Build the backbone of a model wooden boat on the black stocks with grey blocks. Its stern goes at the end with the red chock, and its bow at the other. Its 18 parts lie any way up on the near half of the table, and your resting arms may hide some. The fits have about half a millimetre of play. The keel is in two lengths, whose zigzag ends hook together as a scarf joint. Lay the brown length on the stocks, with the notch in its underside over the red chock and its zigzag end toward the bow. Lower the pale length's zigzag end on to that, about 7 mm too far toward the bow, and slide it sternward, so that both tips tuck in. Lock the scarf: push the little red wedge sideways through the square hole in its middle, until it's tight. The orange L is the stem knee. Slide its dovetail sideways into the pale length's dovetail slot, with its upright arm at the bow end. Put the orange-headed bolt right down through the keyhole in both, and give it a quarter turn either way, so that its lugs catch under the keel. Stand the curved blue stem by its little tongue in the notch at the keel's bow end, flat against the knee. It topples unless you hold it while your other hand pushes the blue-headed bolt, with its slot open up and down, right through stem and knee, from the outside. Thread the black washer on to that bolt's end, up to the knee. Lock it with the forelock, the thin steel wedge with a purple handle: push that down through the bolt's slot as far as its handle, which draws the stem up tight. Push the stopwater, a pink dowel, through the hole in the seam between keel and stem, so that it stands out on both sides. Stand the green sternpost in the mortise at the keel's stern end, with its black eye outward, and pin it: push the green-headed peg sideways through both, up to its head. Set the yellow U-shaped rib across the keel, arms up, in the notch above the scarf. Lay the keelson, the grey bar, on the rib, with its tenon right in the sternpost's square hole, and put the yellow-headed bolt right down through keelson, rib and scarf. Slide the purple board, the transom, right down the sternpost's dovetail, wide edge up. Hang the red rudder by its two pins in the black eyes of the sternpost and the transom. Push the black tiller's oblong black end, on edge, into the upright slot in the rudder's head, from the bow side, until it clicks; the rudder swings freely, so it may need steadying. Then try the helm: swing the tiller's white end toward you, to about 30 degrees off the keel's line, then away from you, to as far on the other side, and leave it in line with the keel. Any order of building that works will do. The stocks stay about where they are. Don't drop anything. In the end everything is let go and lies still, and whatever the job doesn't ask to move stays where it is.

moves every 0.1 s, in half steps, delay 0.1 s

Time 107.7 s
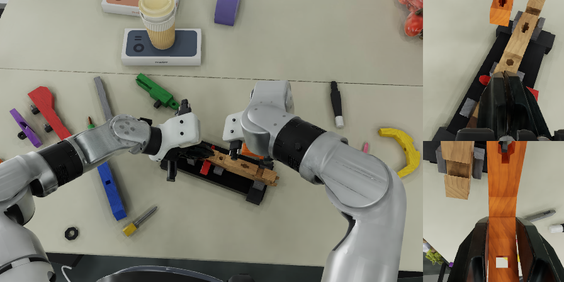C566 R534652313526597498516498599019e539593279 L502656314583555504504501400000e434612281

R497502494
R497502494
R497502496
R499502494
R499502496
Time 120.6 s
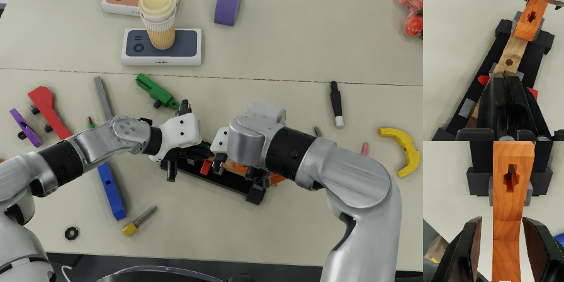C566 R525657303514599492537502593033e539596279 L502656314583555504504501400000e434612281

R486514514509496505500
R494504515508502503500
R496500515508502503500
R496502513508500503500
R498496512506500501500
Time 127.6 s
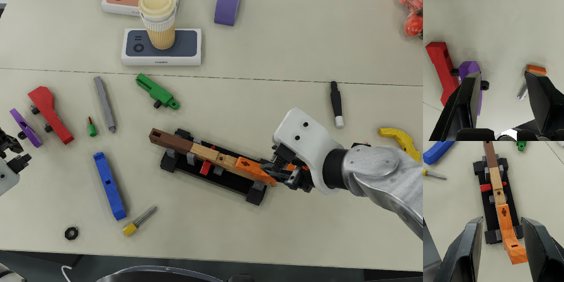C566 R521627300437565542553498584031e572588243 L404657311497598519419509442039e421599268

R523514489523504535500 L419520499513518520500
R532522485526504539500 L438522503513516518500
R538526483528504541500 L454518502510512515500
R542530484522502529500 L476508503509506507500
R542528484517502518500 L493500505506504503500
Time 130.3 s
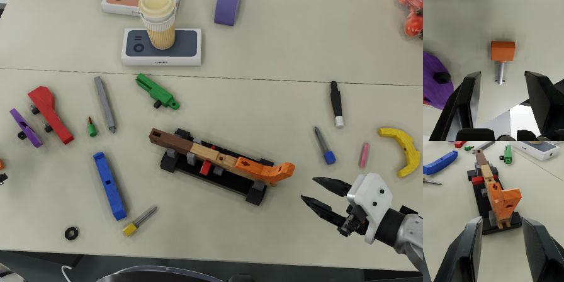C566 R538640293424534555558499581031e574593234 L391663312487595530412503453039e421601268

L496522501
L492520497
L492520497
L494518497
L492516497
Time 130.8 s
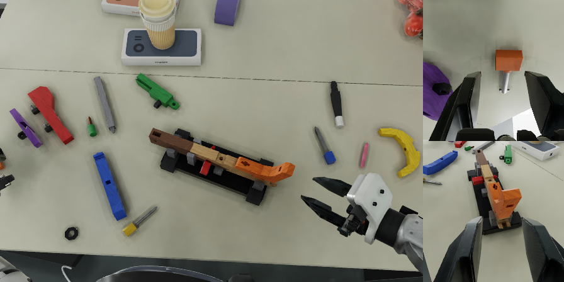C566 R538640293424534555558500581031e574593234 L392667313487595529411503454039e422604270

L490514497
L491514495
L487512496
L492514497
L487512494497498505500
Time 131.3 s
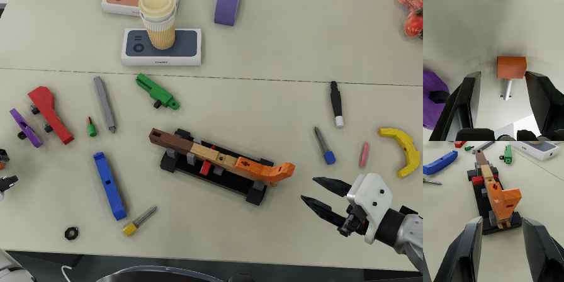C566 R538640293424534555558500581031e574593234 L392670313488595529411503454039e424606272

L489506495
L489504493
L491500495
L493500495499500504474
L493500495498500502474
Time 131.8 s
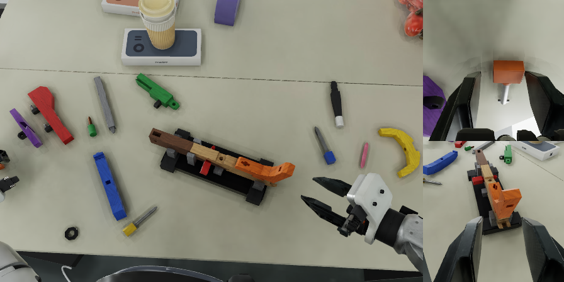C566 R538640293424534555558500581031e574593234 L391671313487595529412502453029e425608273

L497502496498500502484
L496502499498500502488
L499502496498502500488
L497502496498500500488
hold
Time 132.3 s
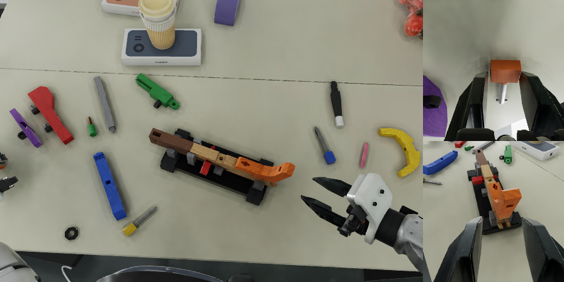C566 R538640293424534555558500581031e574593234 L390671313486595529411501453026e425608273

hold
Le495498495
Le495496495
Le495496495
Le493496493
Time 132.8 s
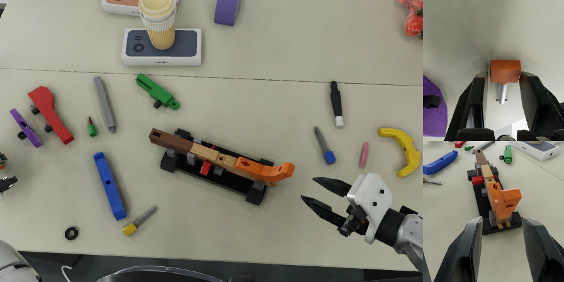C566 R538640293424534555558500581031e574593234 L390671313486595529411501454026e425608273

Le493496493
L499486496
L501472494
L518456500
L538448509504502499490
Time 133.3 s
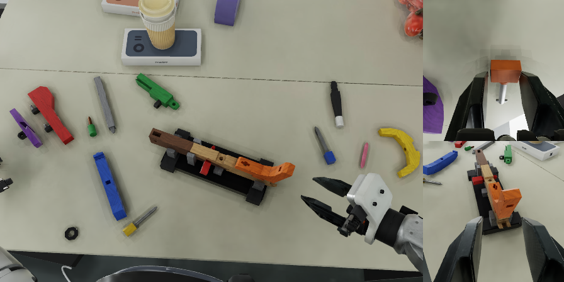C566 R538640293424534555558500581031e574593234 L390667311484595527412499453026e422604270

L571440514508502501490
L597438519512500500490
L613444531517496492490
L614452537518492485490
L602458534518488483490
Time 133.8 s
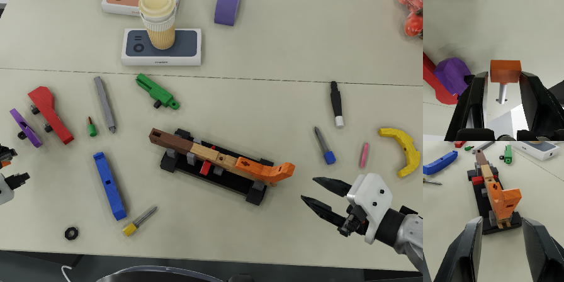C566 R538640293424534555558500581031e574593234 L405658312483594530413500451026e417596260

L593460530518482481490
L591462528517480477490
L590462526515478476490
L563470520512484482490
L565466519513482480490
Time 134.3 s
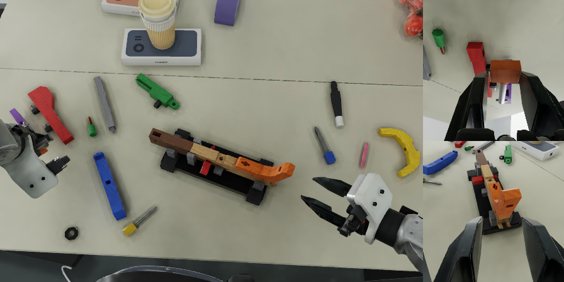C566 R538640293424534555558500581031e574593234 L422653315491593534420514441026e417594258

L571464520515480476490
L573462520515480476490
L577460520514478472490
L583458517514476468490
L569462515513480474490
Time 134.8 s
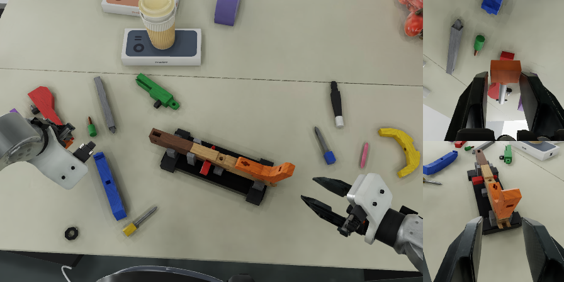C566 R538640293424534555558500581031e574593234 L436649317500592540433530431026e417593258

L568460513512480472490
L572456512514476468490
L580452509515474460490
L578454507515472460490
L574454510516472457490
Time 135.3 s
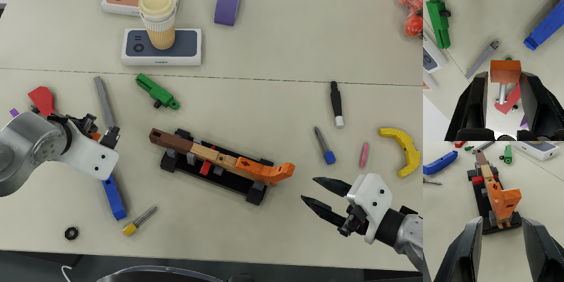C566 R538640293424534555558500581031e574593234 L450644317512588545455545423026e417594260

L570454511516472457490
L564456507516472457490e501522510
L560458508514474458490e502528514
L556458508516472457490
L552452513519472459490
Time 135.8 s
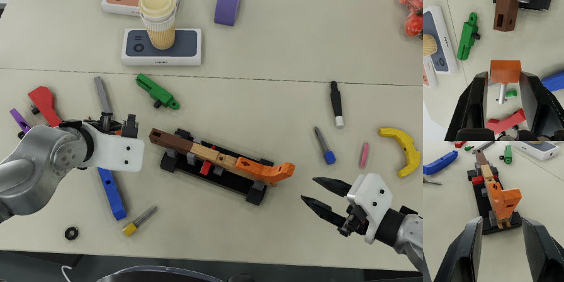C566 R538640293424534555558500581031e574593234 L463640317527580554488559420026e418599262

L547464506515472460490
L543470504513472460490
L539474503513472460490
L539474503513472460490
L537476503513472460490
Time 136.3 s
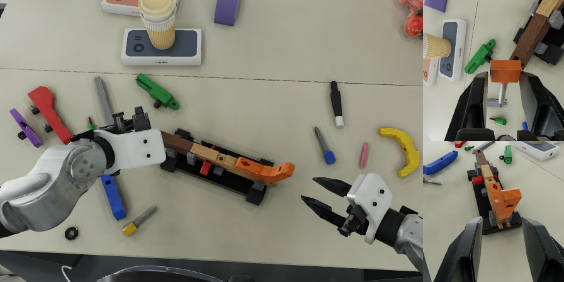C566 R538640293424534555558500581031e574593234 L475638316538567564522560423026e422610267

L535476503513472462490e539570523
L533480502511472462490e551574519
L532484498509472462490
L534484495507472463490
L532484496507470465490
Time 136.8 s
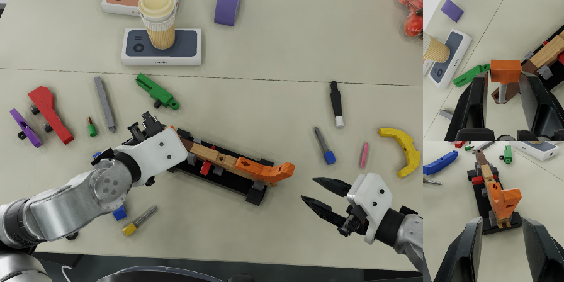C566 R538640293424534555558500581031e574593234 L485636316542552575553553434026e433627270

L537490489503474463490
L543488488504474459490
L541486488505472461490
L543484488505472461490e541530486
L546486486503474463490e533520489
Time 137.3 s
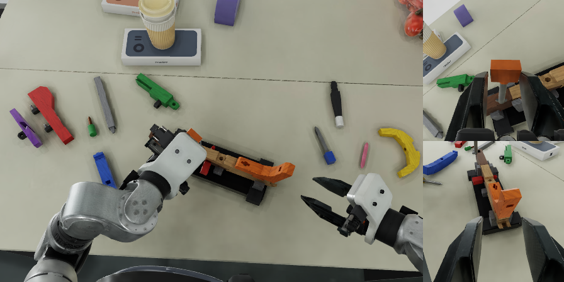C566 R538640293424534555558500581031e574593234 L495635313539540583578534447026e447639268

L550488483501474462490
L562484481498474458490
L554482484499476464490
L535484491501484476490
L527486494500490486490
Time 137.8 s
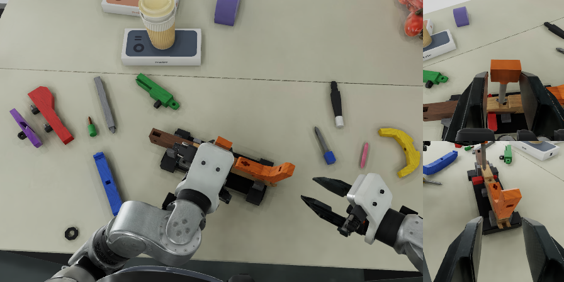C566 R538640293424534555558500581031e574593234 L507634310534533588591511461026e458643264

L527486494499494490490e546506484
L533486491499496490490e552506481
L525488494501496492490
L518490498
L517490494
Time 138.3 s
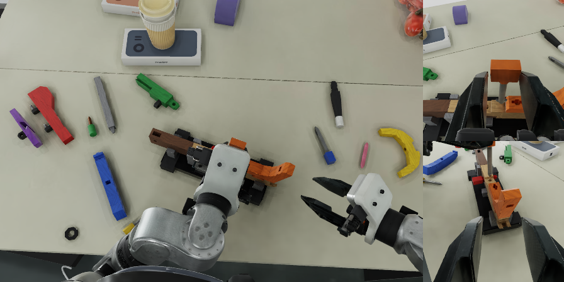C566 R538640293424534555558500581031e574593234 L512634309530534589594507466026e466644261

L517488494501502494490
L519488493501502494490e524502485
L524488495501502492490e528502482
L520490495501504494490
L510492499
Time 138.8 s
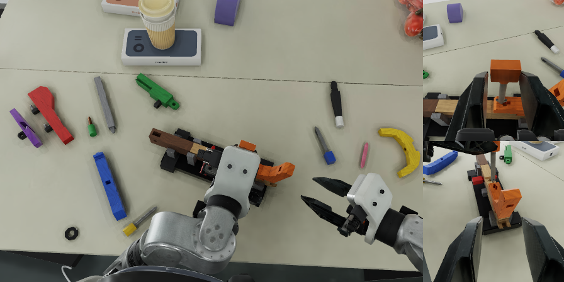C566 R538640293424534555558500581031e574593234 L515634309531534589594504466026e470644259

L509492495
L507490495
L507488495
L505488495
L505488493
L505488495
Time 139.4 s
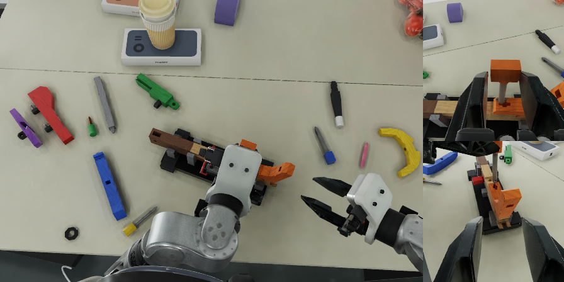C566 R538640293424534555558500581031e574593234 L516634309531534589594504465026e470644259

L503494495
L504498497
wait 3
L500502500
L500504500498500500490
L500506502496500501490
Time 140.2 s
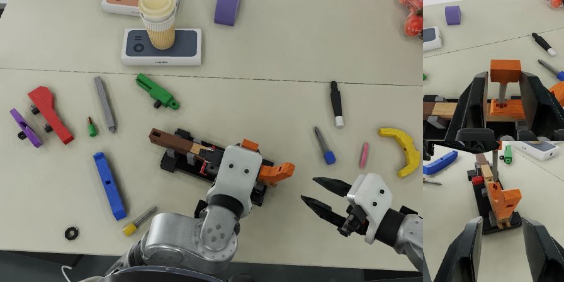C566 R538640293424534555558500581031e574593234 L516633308533533588593503464026e470644259

L501510504494502501490
L500512502
L500512502
L498512500
L500512500
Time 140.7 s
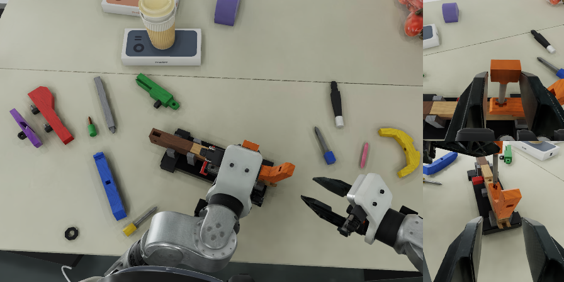C566 R538640293424534555558500581031e574593234 L516635309534535587593502463026e470644259

L500512500
L500512502
L498514502e496506486
L498512502e496506486
L498506502
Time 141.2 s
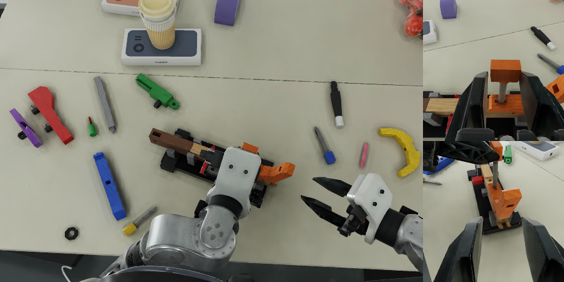C566 R538640293424534555558500581031e574593234 L516637309534536587593501464026e468645258

hold
hold
hold
hold
L498502500500498498490
hold
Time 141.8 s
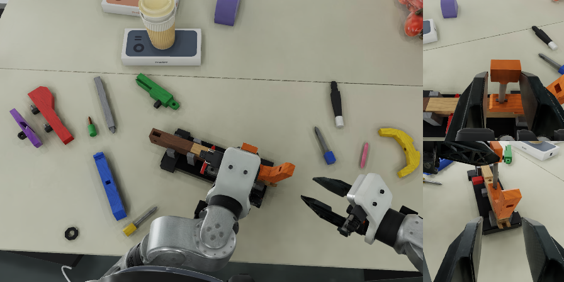C566 R538640293424534555558500581031e574593234 L516637309534535587593502464026e468645257

L500504500502498498490
L500506502502498498490
L500508502
L500508500
L500510500
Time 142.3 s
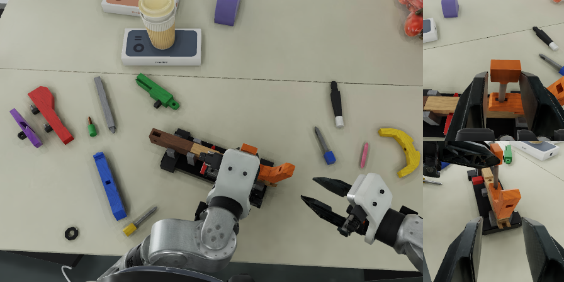C566 R538640293424534555558500581031e574593234 L516638309533534588594501465026e467646256

L500512500
L500516500
L500520500
L500524500
L500526502
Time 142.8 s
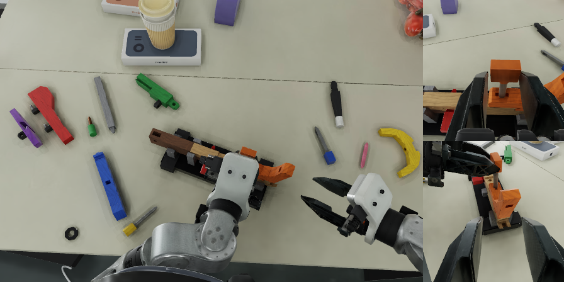C566 R538640293424534555558500581031e574593234 L516642309533535588594501465026e464646256

L500518500
L500516502
L500516500
L500518500
L498510500
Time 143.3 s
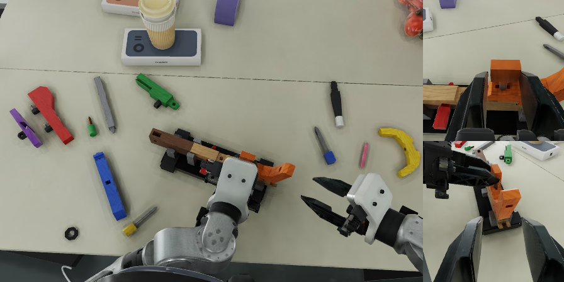C566 R538640293424534555558500581031e574593234 L516647309533535588594501465026e462647255

L500510502
L500512500
L500512500
L498510500
L498508500
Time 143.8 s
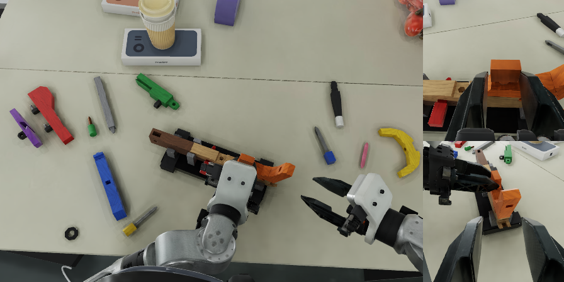C566 R538640293424534555558500581031e574593234 L516649309533535588594501465026e461647254

L500504500
L500502500
hold
hold
hold
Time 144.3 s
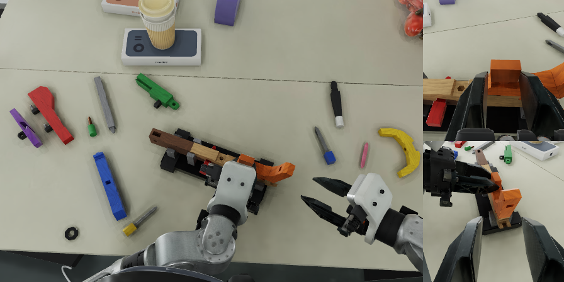C566 R538640293424534555558500581031e574593234 L516650309533534588594501465026e460647254

L500502500500504500490
L500502500500508500490
L502502500500514500490
L502502498500518500490
L502500500498520500490
L502500498498522500490
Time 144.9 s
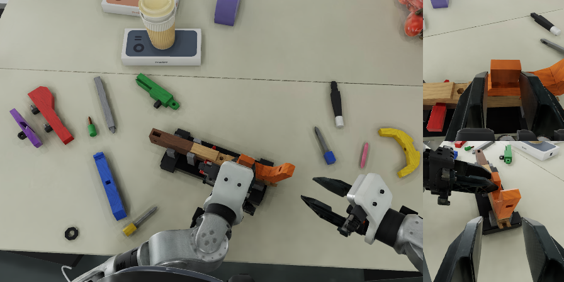C566 R538640293424534555558500581031e574593234 L516650309541533585590501456026e456647255

L502502498498524500490
L502500498498526500490
L502502498498528500490
L502502498498528500490
L502502498498528500490
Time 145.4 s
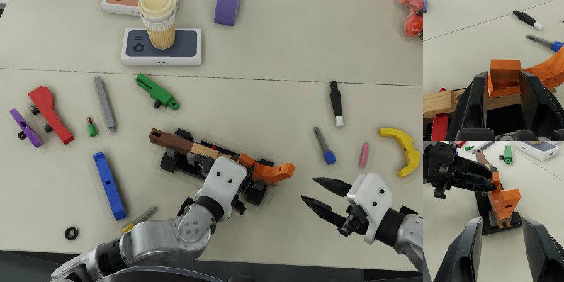C566 R538640293424534555558500581031e574593234 L516650309556533576580502440026e449644258

L502502498496526501490
L502502498496528501490
L500504498496526501490
L500504500498526500490
L500504500498526502490
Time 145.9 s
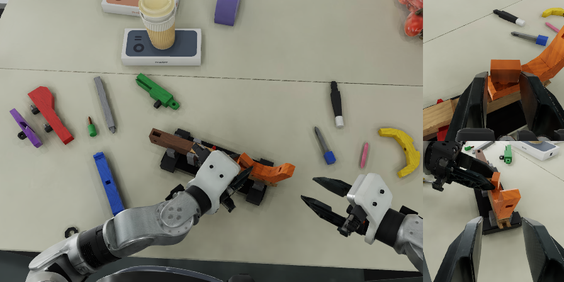C566 R538640293424534555558500581031e574593234 L516650309569533564567502426026e443641262

L500504500496526503490
L500504498496526503490
L500504498496524501490
L500504498496524501490
L500504500496524501490
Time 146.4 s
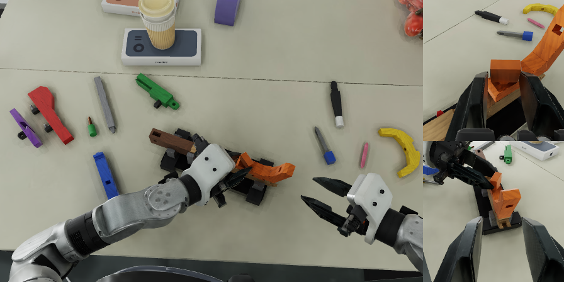C566 R538640293424534555558500581031e574593234 L516650308580534550552502415026e439637265

L500504500496526501490
L498504500496526503490
L498504500498524502490
L498506498498524502490
L500504498498524500490
